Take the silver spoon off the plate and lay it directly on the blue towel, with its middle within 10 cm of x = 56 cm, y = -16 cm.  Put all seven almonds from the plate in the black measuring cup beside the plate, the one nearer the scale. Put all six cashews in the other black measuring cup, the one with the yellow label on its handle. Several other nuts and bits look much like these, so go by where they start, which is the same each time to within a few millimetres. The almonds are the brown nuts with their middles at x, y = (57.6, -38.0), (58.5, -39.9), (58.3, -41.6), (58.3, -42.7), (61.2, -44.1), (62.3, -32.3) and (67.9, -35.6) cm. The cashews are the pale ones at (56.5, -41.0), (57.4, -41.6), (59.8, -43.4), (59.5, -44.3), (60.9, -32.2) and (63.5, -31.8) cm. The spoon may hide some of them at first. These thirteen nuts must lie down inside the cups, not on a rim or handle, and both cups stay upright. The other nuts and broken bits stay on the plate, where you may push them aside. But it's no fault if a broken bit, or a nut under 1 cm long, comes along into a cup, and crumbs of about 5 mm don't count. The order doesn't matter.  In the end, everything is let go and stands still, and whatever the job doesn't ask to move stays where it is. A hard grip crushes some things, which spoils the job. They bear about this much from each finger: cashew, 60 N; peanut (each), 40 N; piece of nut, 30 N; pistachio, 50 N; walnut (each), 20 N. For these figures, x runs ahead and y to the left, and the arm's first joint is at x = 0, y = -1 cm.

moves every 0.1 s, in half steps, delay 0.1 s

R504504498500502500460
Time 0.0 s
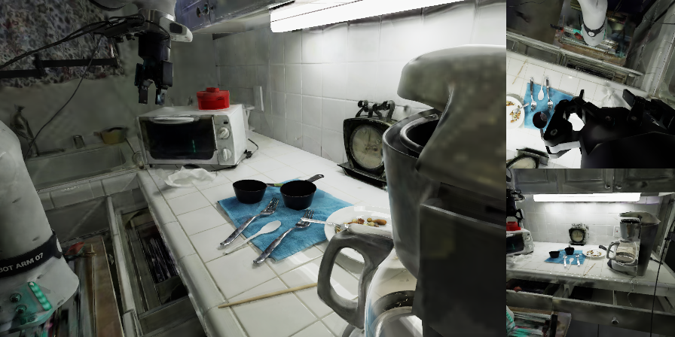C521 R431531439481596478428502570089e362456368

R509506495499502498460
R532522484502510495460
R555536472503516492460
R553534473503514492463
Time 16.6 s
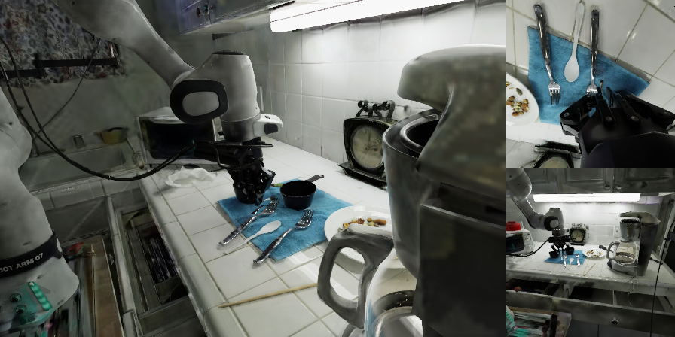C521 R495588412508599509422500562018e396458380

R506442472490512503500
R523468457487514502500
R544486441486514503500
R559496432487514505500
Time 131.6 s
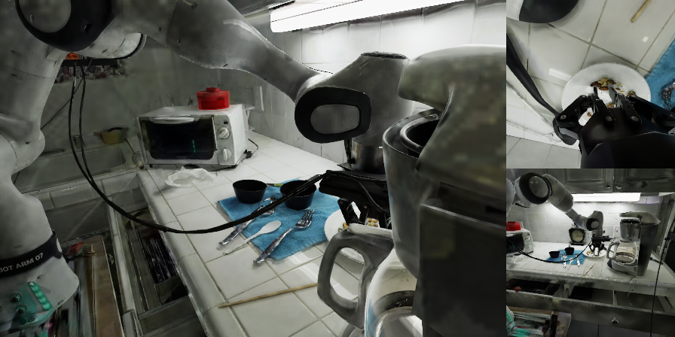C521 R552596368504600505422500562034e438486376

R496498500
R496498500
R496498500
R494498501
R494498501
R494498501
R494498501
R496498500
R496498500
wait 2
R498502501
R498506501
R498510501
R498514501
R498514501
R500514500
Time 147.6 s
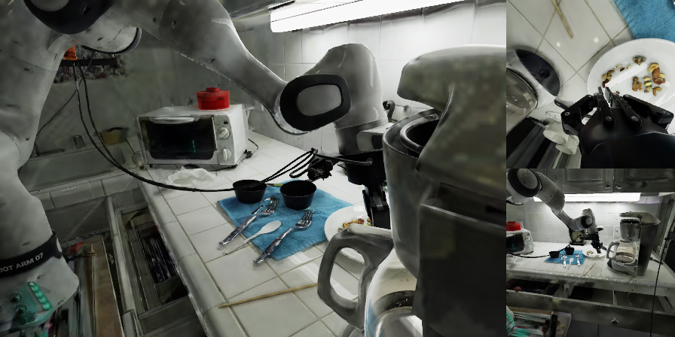C521 R553590361515596475523521595014e433482386

R513530498
R515528499
R518526500
R520520499
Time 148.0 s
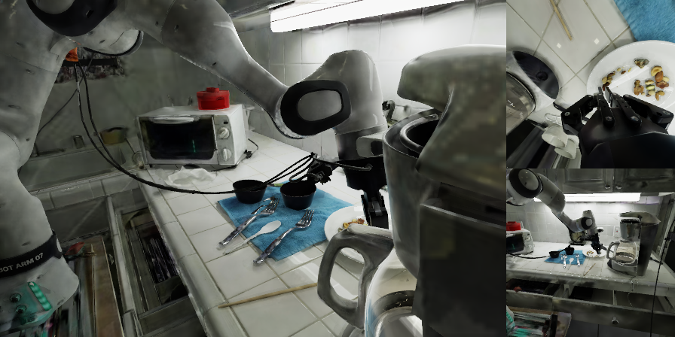C521 R552592361514596475522522595014e434483387

R520516499
R521514498
R521512498
R520512499
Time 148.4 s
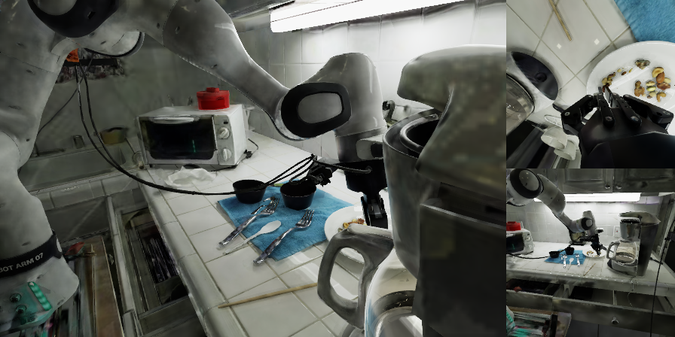C521 R552593360514596475522522595014e435483387

R516510501
R510506502
R506502504
R502498504
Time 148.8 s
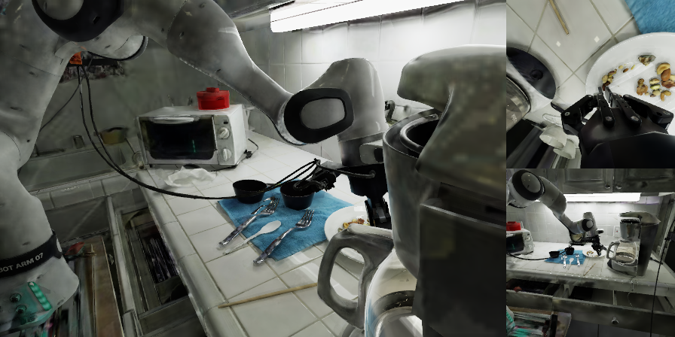C521 R555595360515595474523522595014e436485387

R499496503
R496498502
R496498500
R496498500
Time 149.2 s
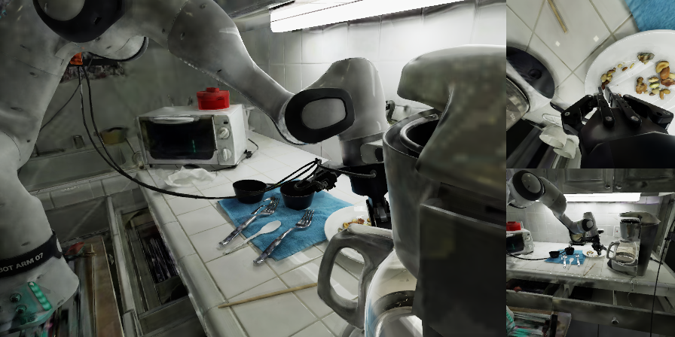C521 R555595360516595475523521595014e436485387

R496498500
R496498500
R496498500
R496498500
R496498500
R496498500
R496498500
R496498500
R496498500
R496498500
R496498500
R496498500
R496504500
R496508500
R498512501
R500514500
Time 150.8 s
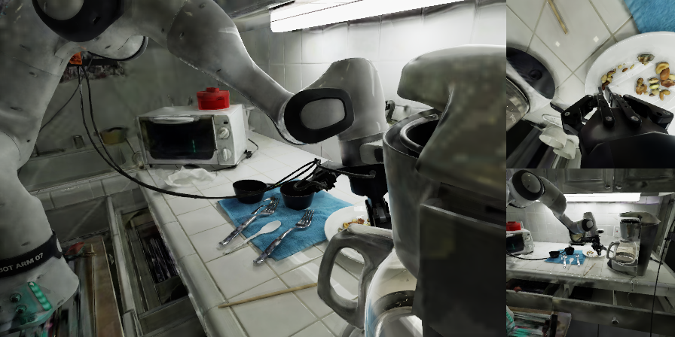C521 R555595360515596475523521595014e436485387

R503512501
R504510503
R505512502502500499486
R505512502502500499486
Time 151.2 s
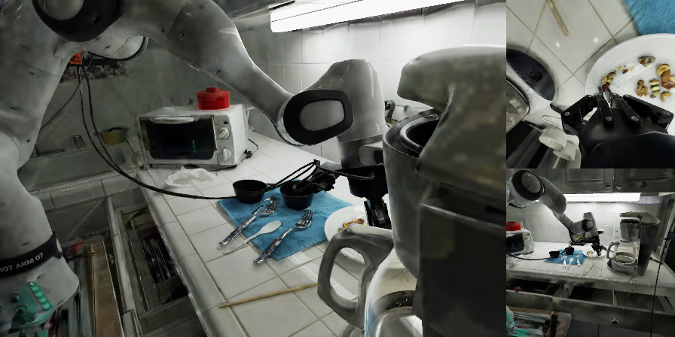C521 R554596360515596475523521595012e436485387

R505514502502500499489
R504514500499500498494
R504514500499500498494
R506514499499500498494
R504512500
R506508499
R504490500
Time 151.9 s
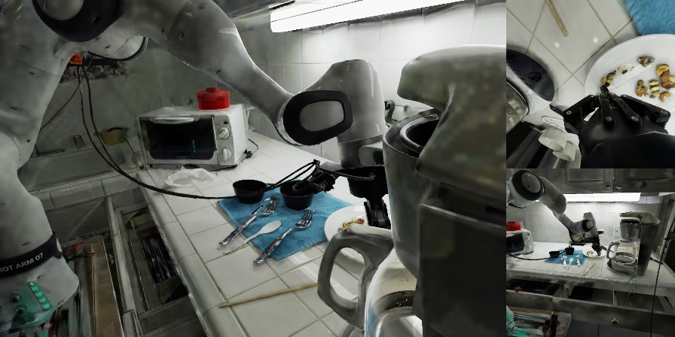C521 R554596360515596476523521595006e436485387

R504472500
R504452500
R504432500
R502434499
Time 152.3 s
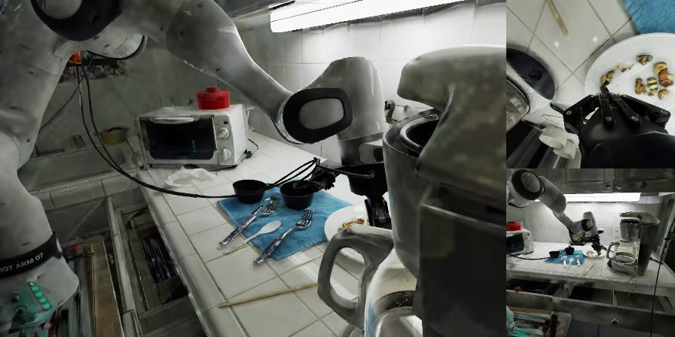C521 R555594361516596476523520595006e435484386

R496444497
R495462496
R495478494496500505494
R495486494496500505494
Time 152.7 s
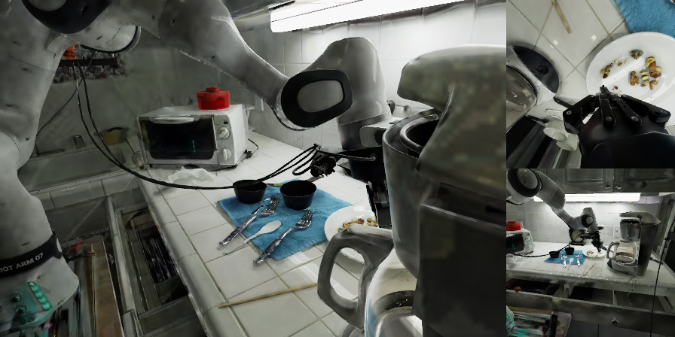C521 R555587361518596477524518595006e433481386

R495490494496500505494
R495490494496500505494
R495490494496500505494
R497488495496500505494
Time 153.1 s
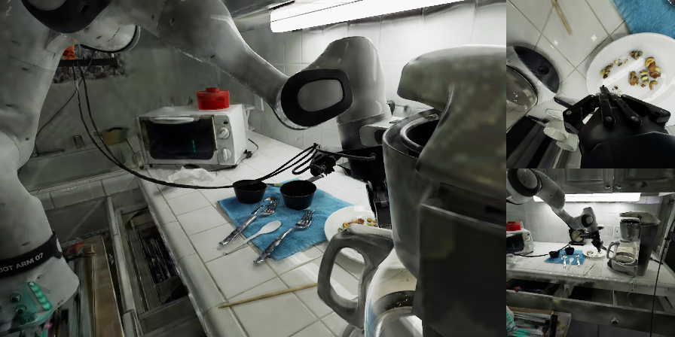C521 R555587361517596477523518595006e433481386

R500488496
R503490496
R501496497
R502500499
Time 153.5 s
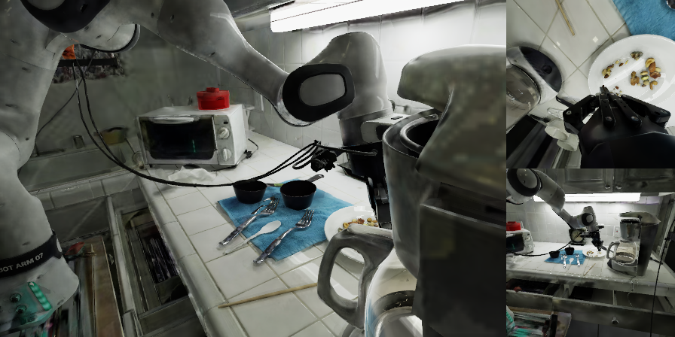C521 R555585360516596476523520595006e433481386

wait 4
R498494505502504499494
R495486512504508498494
R481478537508518498494
R467470562513528498494
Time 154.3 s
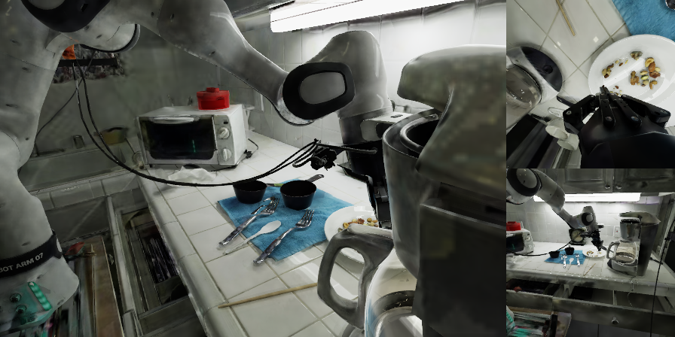C521 R554585361515596475524520595006e432481386

R465472563513526500494
R456480572515528499494
R448492578517528498494
R440500585518532500494
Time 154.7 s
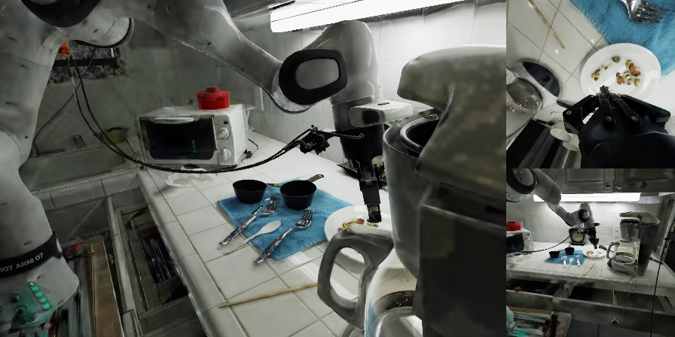C521 R551581370513596477535517592006e430478388

R450502566515524499494
R448500569516524501494
R447500572518526500494
R439500583518530500494
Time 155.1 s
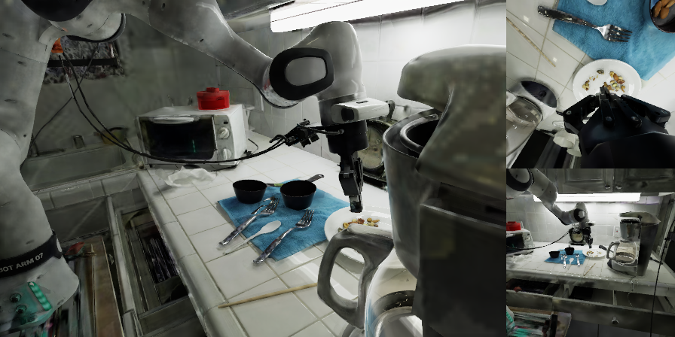C521 R546581380511597480545513588006e426476391

R450498566515524499494
R449498571516524501494
R446498575516528501494
R440500585519532502494
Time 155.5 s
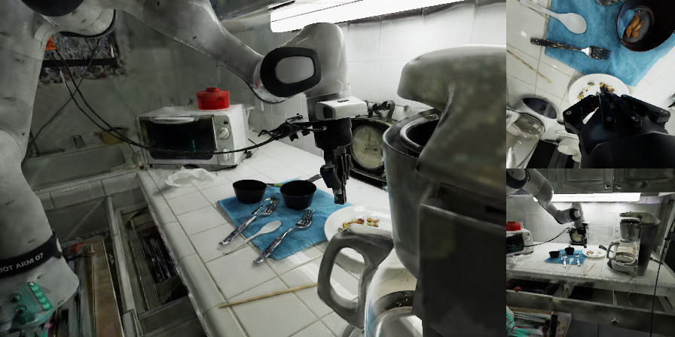C521 R540581390509598483554510583006e423473392

R451500568516524501494
R449498571516524501494
R446498575517526503494
R440498585517530503494
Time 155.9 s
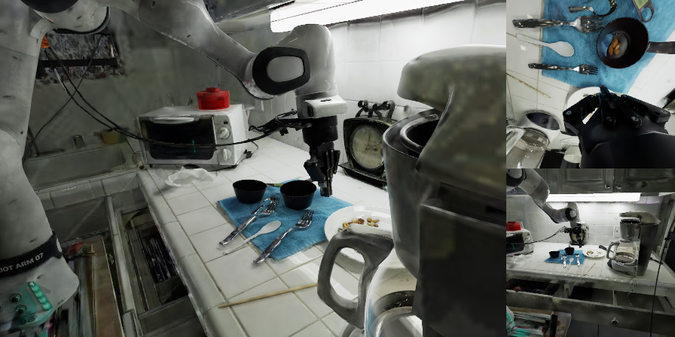C521 R535581399507599486563506577006e420472394

R436498595520536503494
R436498595521538505494
R447498576518532504494
R458506555518534504494
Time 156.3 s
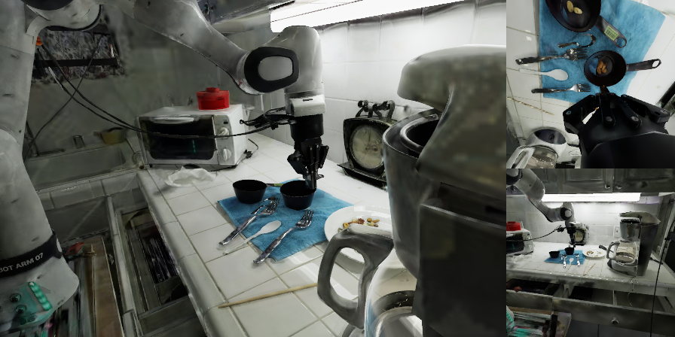C521 R528581411504599491574503567006e417470396

R467514537519540506494
R476528523516534505494
R481534516513524504494
R488536513511516503494
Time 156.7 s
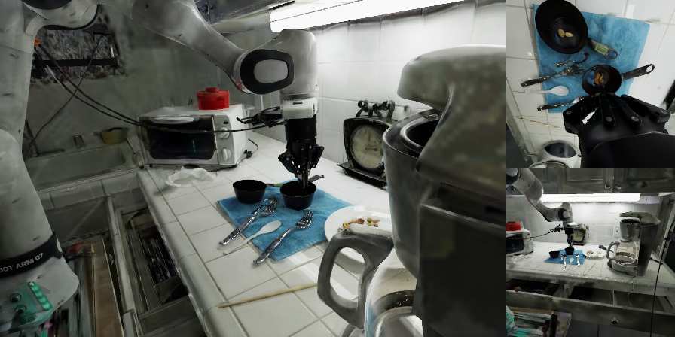C521 R525583416501600495583502555006e416470396

R496536513510512502494
R502534513509510500494
R504532512510510497494
R506530512510508497494
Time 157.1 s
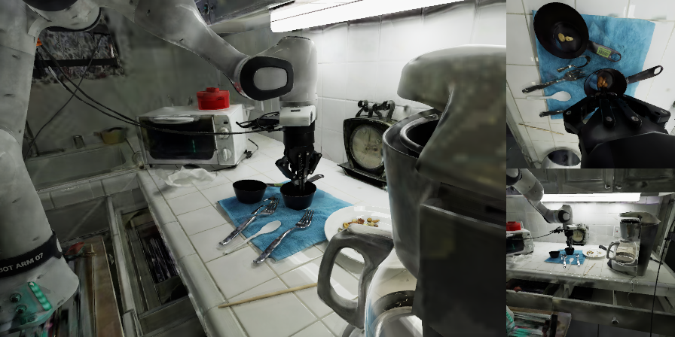C521 R523587416498600496585504552006e417471397

R508530512509508495494
R508528512509508495494
R509522513509506495515
R509518513509506495515
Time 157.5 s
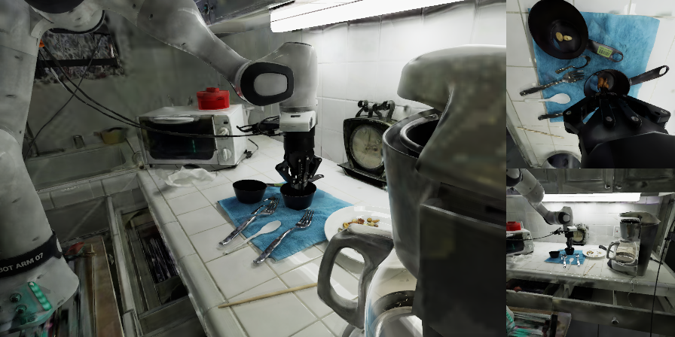C521 R523589416498600496586504551006e418471397

R509512513509506495514
R509510513509506495505
R509510513509506495500
R509510513509506495500
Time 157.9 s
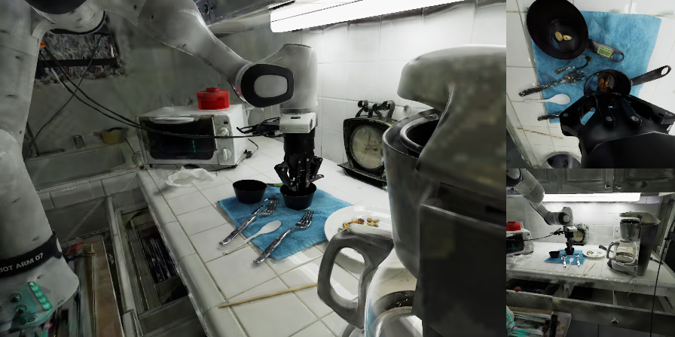C521 R523590416498600496586504551021e418472398

R506510508507504496500
R503508505505504497500
R501504502
hold
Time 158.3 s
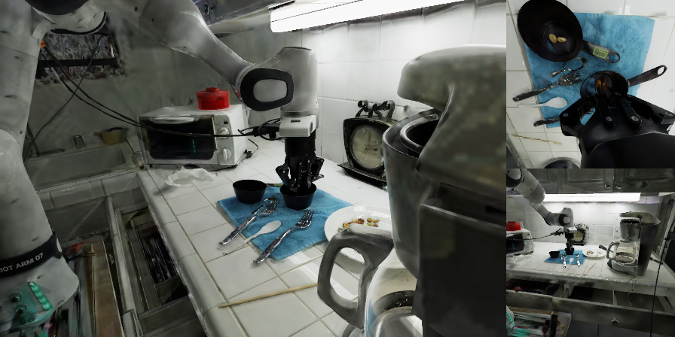C521 R524591417500600500587500549021e419472397

hold
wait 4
R498486501
R498476501
R498448501499504503500
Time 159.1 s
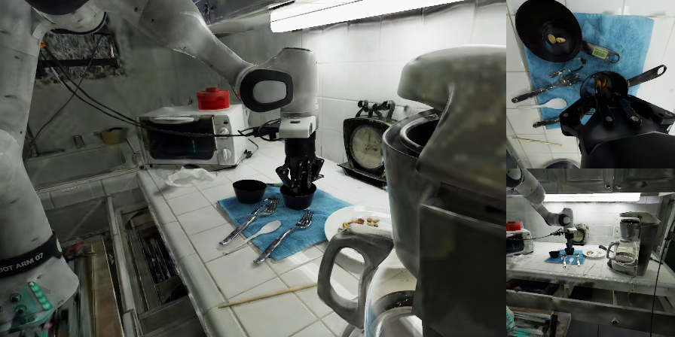C521 R524591417500600500587500549021e418472397

R497424499499510503500
R496428493500524509500
R496442484499536512500
R507464461497544517507
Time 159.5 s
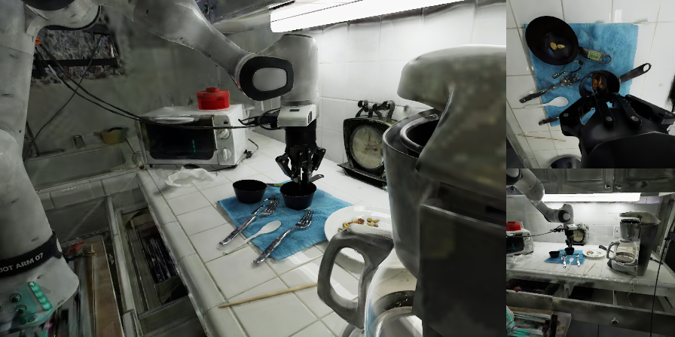C521 R525584418500600502591499542021e417470395

R517482442498548519507
R531492424498550519505
R540500412497550520500
R535504433497536515500
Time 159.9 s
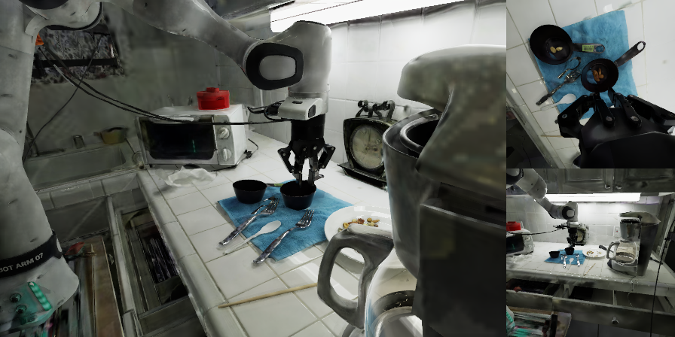C521 R526580410495600504598504520028e418471393

R537504436495536516500
R539502435495538516500
R533500450495532516500
R538500438495534516500
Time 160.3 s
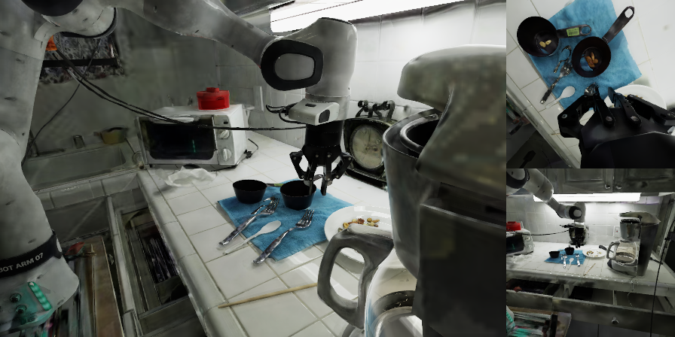C521 R531581399490599506600510500028e424474392

R537500436495536516500
R533500445494532514500
R534508453494530514500
R531514464494528514500
